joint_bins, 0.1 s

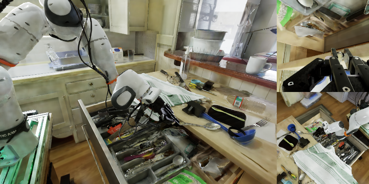R joints 29 47 -41 -125 17 204 29, 673 -221 -1, 60 -50 -62, 64 77 0, 19. Camera 273 -598 417, 40 80 -45, 90 -43 4

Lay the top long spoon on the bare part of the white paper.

130 125 126 126 128 127 127 1
